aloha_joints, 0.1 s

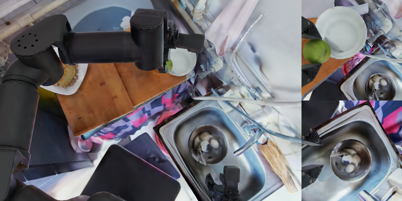R joints 26 -30 6 -133 -3 73 21, 258 -252 -50, 30 17 -94, 50 -87 1, 39. L joints -75 34 -77 -94 16 78 -57, 513 144 127, 6 -13 -99, -93 -36 -1, 48. Camera 215 28 966, 17 10 -98, 52 -86 0
[-1.306, 0.587, -1.352, -1.643, 0.286, 1.358, -0.989, 0.47, 0.462, -0.530, 0.102, -2.327, -0.049, 1.266, 0.371, 0.38]

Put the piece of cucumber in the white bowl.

[-1.295, 0.477, -1.310, -1.441, 0.279, 1.325, -0.965, 0.37, 0.462, -0.530, 0.101, -2.327, -0.049, 1.267, 0.372, 0.39]
